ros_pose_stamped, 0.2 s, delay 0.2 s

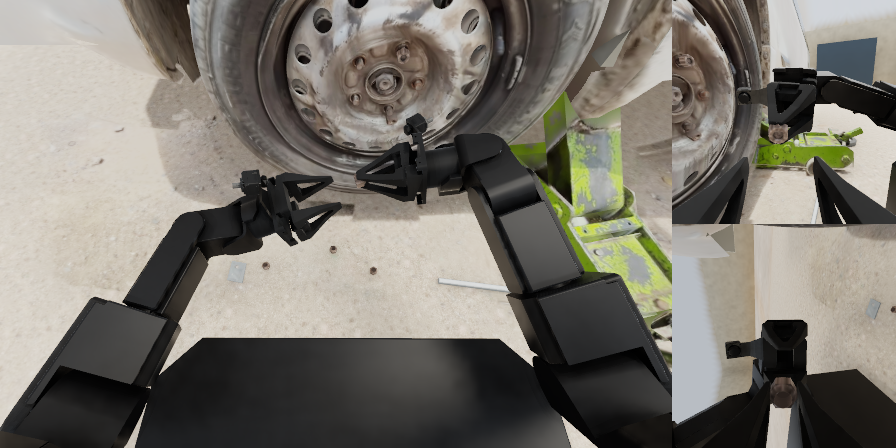R 518 -21 390, 1 97 -24, 6 -24 -97, 20. L 500 35 373, 25 -93 25, -97 -26 -1, 50. Base. Camera 220 25 761, 50 0 -87, 0 -100 0
right_pose: {position: {x: 0.5181, y: -0.0207, z: 0.3896}, orientation: {x: -0.788, y: -0.021, z: -0.024, w: 0.615}}
right_gripper: {position: 0.0197}
left_pose: {position: {x: 0.5001, y: 0.0349, z: 0.3729}, orientation: {x: 0.485, y: -0.374, z: 0.629, w: 0.479}}
left_gripper: {position: 0.0496}
base: {forward: 0.0000, left: 0.0000, turn_left: 0.000}

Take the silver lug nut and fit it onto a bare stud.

right_pose: {position: {x: 0.5180, y: -0.0234, z: 0.3910}, orientation: {x: -0.790, y: -0.022, z: -0.028, w: 0.612}}
right_gripper: {position: 0.0076}
left_pose: {position: {x: 0.5015, y: 0.0312, z: 0.3756}, orientation: {x: 0.483, y: -0.373, z: 0.631, w: 0.480}}
left_gripper: {position: 0.0497}
base: {forward: 0.0000, left: -0.0001, turn_left: 0.000}
